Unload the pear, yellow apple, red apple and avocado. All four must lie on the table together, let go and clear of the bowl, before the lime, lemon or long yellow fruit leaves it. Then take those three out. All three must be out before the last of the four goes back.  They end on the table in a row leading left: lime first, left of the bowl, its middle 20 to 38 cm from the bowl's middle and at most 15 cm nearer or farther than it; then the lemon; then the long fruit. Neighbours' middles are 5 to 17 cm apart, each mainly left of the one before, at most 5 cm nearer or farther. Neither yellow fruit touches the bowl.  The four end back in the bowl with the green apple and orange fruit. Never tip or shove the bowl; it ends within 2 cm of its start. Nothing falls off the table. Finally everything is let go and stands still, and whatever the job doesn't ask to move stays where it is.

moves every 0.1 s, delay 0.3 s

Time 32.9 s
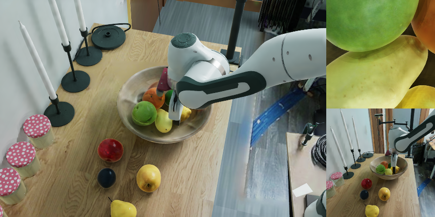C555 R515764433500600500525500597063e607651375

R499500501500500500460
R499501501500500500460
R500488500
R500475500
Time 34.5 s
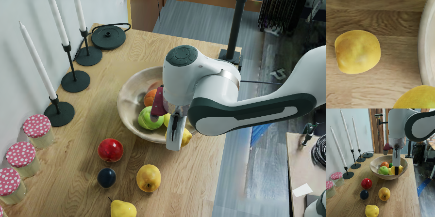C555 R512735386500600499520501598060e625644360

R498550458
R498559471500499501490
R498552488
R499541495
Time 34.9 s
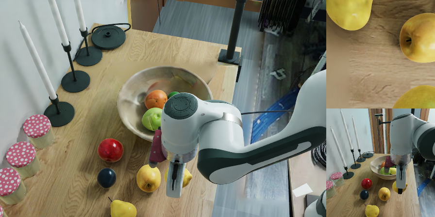C555 R511748357501600499517500599060e624645357

R499523500501500500517
R500515501501500500517
R499505501500500500513
hold
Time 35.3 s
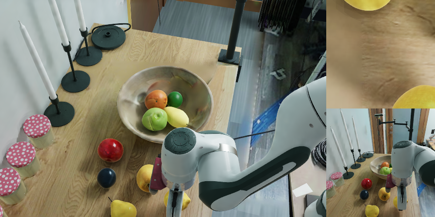C555 R511767353501600499516500599063e616646358

hold
hold
hold
hold
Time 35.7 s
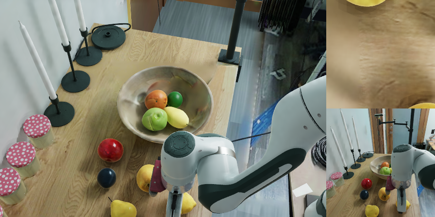C555 R510768354501600499517500599076e614646358

hold
R501485500
R501470501
R502448513501496500500
R502440525500492500500
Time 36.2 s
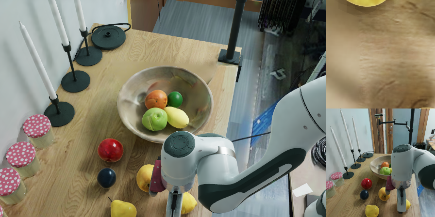C555 R510767354500600499516501599076e617646358

R502451546500488499492
R503466558500486499492
R503486567500484499500
R503493568500482500500
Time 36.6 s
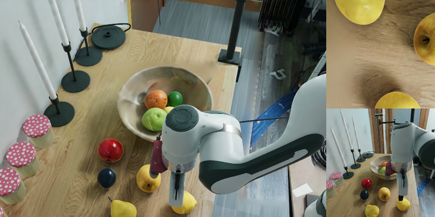C555 R511746362500600500507500600074e624644357

R502499569500482500500
R501501570500481500500
R501501570500481500500
R501500569500481499500
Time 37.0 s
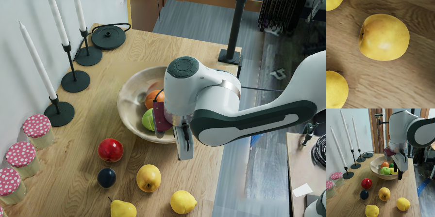C555 R512740394500600500479500598068e624645361

R502500569500482499500
R501500569500483500500
R501501568500486500500
R501500565500488500500
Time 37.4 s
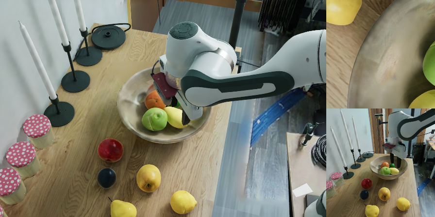C555 R513740424500600500452501587068e616647369

R500499549500492499500
R500499534500495499500
R499499513
R499499503
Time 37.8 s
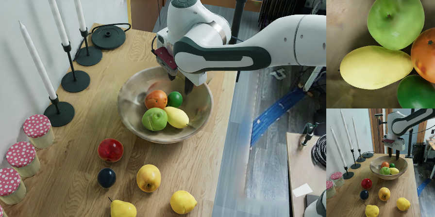C555 R515741451500600500437500578068e608651377

hold
hold
hold
hold
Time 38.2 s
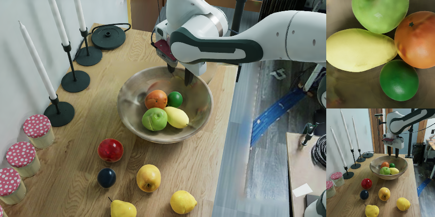C555 R514741455501600500435500576068e605653380

R496513493500499500500
R492527486500498500500
R490536484500497501500
R491534487
R495528493
R496527496
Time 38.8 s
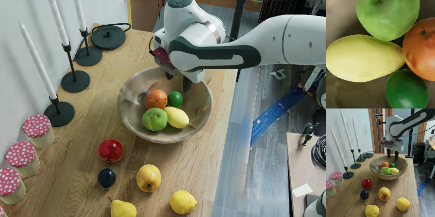C555 R512750449501600500433501574068e604653380

R498522500
R499516501
R499507501500499500460
R499503501500499500460
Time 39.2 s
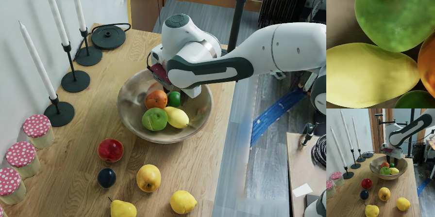C555 R511760447501600500433501574068e601655380

R499501501500500500460
R499501500500500500460
R499501500500500500460
hold
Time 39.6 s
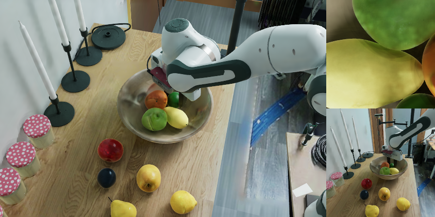C555 R511763447501600500432501573056e600655381

R499489501
R500478501
R503462484500498500490
R505456468500497500490
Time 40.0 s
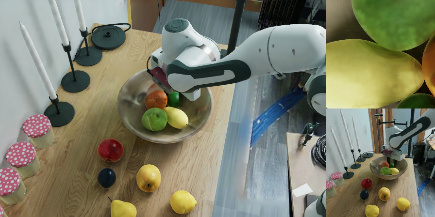C555 R510762448500600500432500573056e602654380

R507461449500494500490
R509469444501492500490
R510478440501491500490
R510479440501490500490
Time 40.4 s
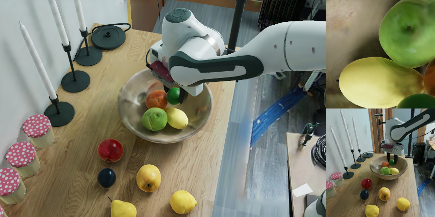C555 R511747438500600499429500571056e608651375

R510480439500489499490
R509481439500489500490
R509493438500489500490
R510504437500489500490
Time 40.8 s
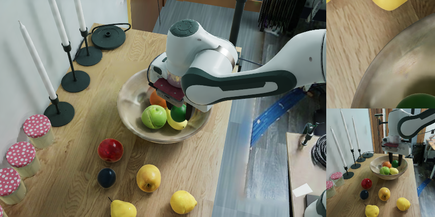C555 R514736409500600499418500557056e622645364

R508529448500490500490
R505545459501491501490
R504559476500492501490
R501560485500493501490
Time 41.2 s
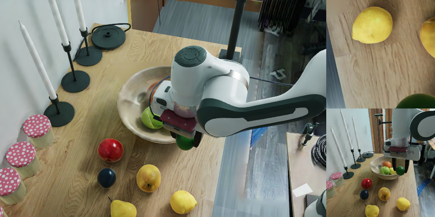C555 R517737383501600499409501542056e629644359

R499547496500497501490
R499536499
R499519500501499500514
R500513500501499500512
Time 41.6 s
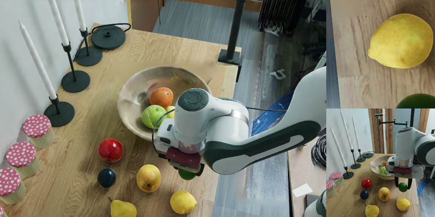C555 R519759376501600499406501534056e626644359

R499505500501500501509
hold
hold
hold
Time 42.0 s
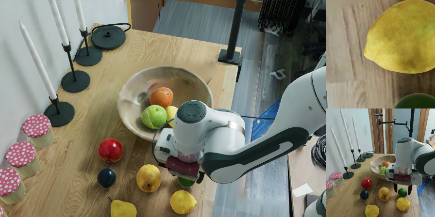C555 R518768375500600499406500534067e621645360

hold
hold
R501486500
R500473501
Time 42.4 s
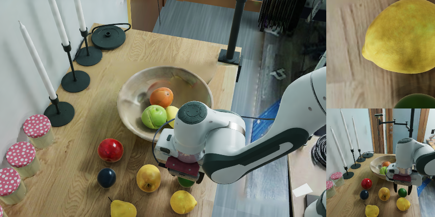C555 R518768375500600500406500534067e621645360

R501452502499514499500
R501442503499528499500
R501447511500535499509
R502458517500539499509
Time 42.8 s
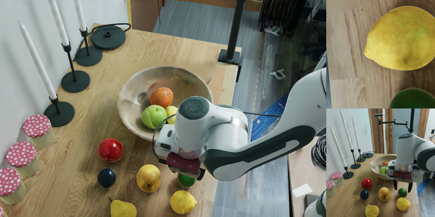C555 R518760376499600500408499538067e625644359

R502475526499540499500
R502480531499540500500
R502489534499540500500
R502496535500539500500
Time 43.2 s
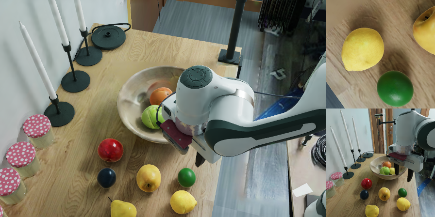C555 R519738384500600500448500586075e632644357

R502504537500539499500
R501508539500540499500
R501512543500539500500
R501514545500538500500
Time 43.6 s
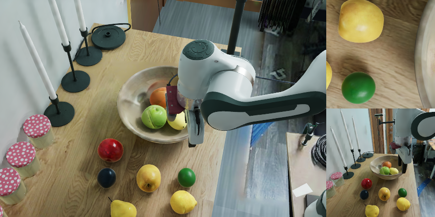C555 R521735399500600500508500600075e630644358

R501512538500527500500
R499509529500517500500
R499503513500508500500
R499501504
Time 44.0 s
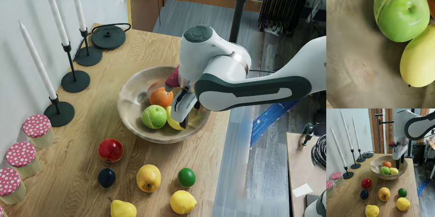C555 R522741417500600499558500581075e625644362

hold
hold
hold
hold
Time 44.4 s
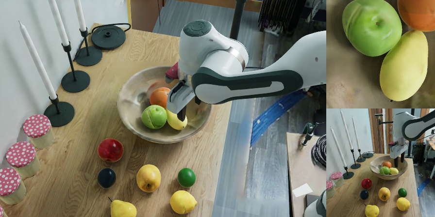C555 R522742420500600499564500577075e622645365

R491512505500508500500
R483524510500517500500
R478533513500517500500
R481531511500515500500
R489525506501508500500
R494525503
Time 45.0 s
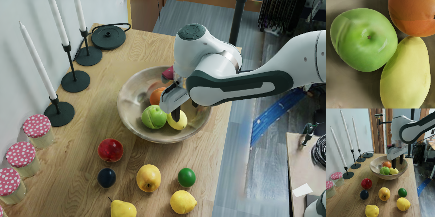C555 R518748423500600499575500566075e618646368

R497521501
R499516500
R500507500500500501460
R500503500500500501460
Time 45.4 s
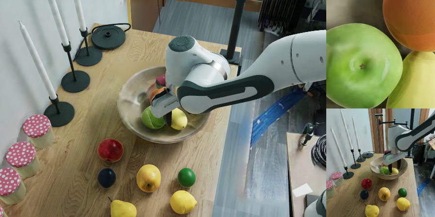C555 R513760425501600500582500558076e610649372

R500501500500500500460
R500501500500500500460
R500501500500500500460
R500501500500500500460
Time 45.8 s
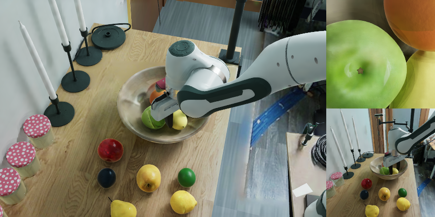C555 R513763425500600500582500558062e609649373

R500488500
R500476500
R500452494
R501439488499498500490
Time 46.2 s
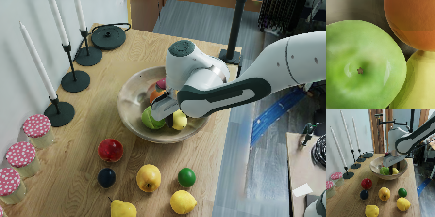C555 R513763425500600500582500558061e610649373

R500442469499497500490
R500452455499496500490
R499475439500496500490
R500488434500496500490
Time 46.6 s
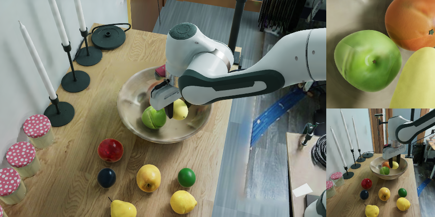C555 R513743422500600500581500559061e616647368

R501504432500495500490
R499509433500495500490
R499511434500495500490
R499510433500495501490
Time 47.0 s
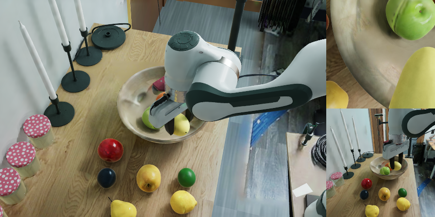C555 R513733396500600500576500565061e625644360

R499509433500496501490
R500511434500496501490
R499517436499496500490
R498524437499496500490
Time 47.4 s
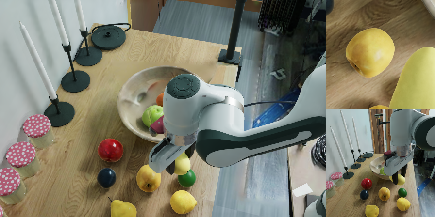C555 R512737367500600500570500571061e628644355

R497537447500496500490
R497546455500497501490
R498545477
R498538490
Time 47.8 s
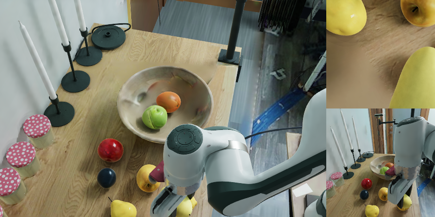C555 R512748336501600499565500576061e624645353

R498522500501500500515
R498514499500500500515
R499504500500500501512
hold
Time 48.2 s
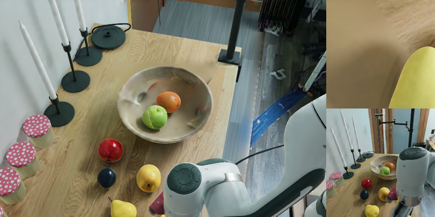C555 R512765330501600499564500577063e616646354

hold
hold
hold
hold
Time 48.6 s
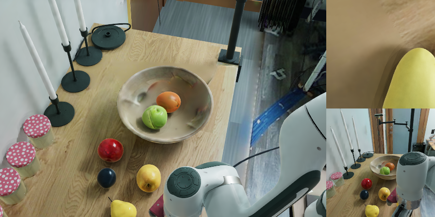C555 R512766330500600499564500577075e614646354

R497488502
R494475503
R475467514500489499500
R457470523500478499500
R445479531500472498500
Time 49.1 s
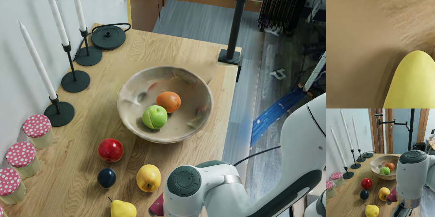C555 R511763330499600500564501577075e614646355

R446483528500468498500
R461485517500478499500
R474489513500488500500
R490497506500494500500
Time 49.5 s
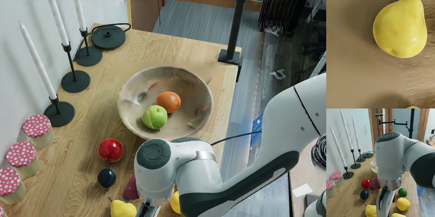C555 R490751342500600500527500596075e606649359

R497500501
hold
hold
hold
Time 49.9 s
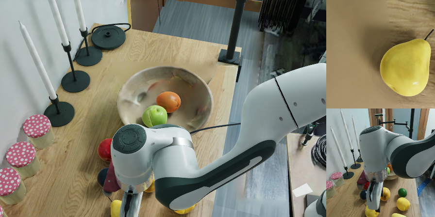C555 R483748345500600500516500599075e598652361

hold
R488511500500507499500
R476521501500514499500
R470531502500514500500
R472529503500513501500
R484525501501507501500
R491525500
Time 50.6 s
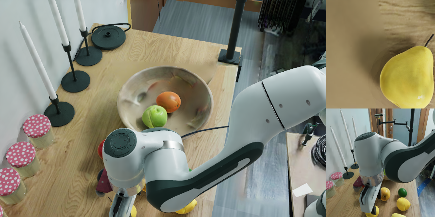C555 R478754345501600499529501596075e592656363

R496521500
R498516501
R499507501500500500460
R499503500500500500460
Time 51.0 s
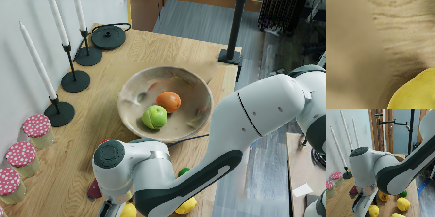C555 R472766346500600499537500593075e584662364

R499501501500500500460
R499501500500500500460
R500501500500500500460
R500501500500500500460
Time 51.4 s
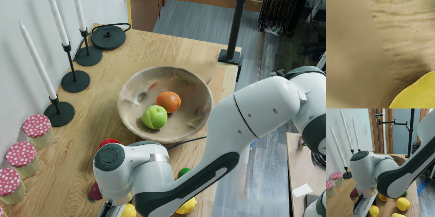C555 R471768346500600499537500593067e583663364

R500488501
R500474502
R509452513500502500490
R517442523500503500490
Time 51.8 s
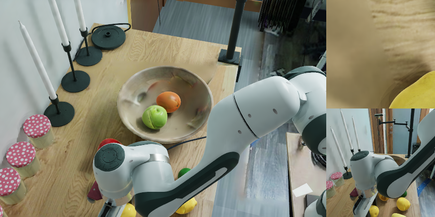C555 R471768346500600499537500593067e585661364

R527451538500504500490
R531464544499505499490
R534477550499506499490
R534479551500506500490
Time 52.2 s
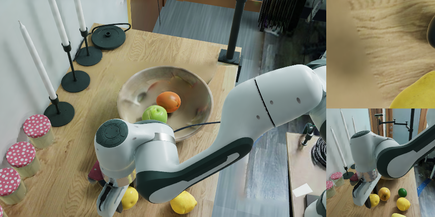C555 R477746356500600500542500591067e594655364

R536483551500506500490
R537485551499506500490
R536485553499506500490
R535485553500506501490
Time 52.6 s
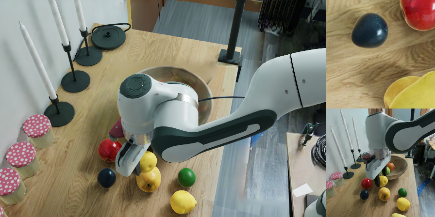C555 R489738376501600500549500587067e606649364

R535486551500506500490
R536487551500505500490
R534490551499504500490
R533493549499504500490
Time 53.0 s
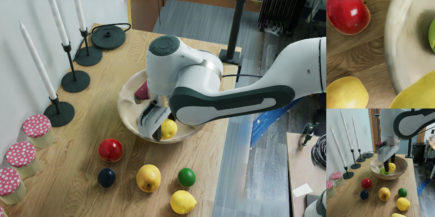C555 R506731402500600500559500581067e617646364

R524503534
R514510519500501500490
R504509504
R501502502
